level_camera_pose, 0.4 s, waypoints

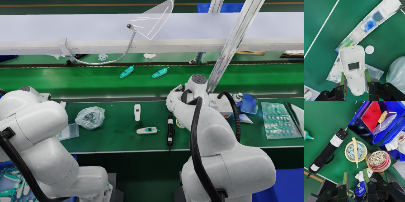R 212 985 483, -1 100 0, 72 1 69, 32. L -588 1058 460, 0 100 0, 69 0 72, 39. Camera 1145, 1 87 50, 100 -1 0
R553746371499600500572501569032 L353765365500600500569500572039

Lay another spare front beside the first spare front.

R553746371499600500573501569032 L375751369502600495581501559000
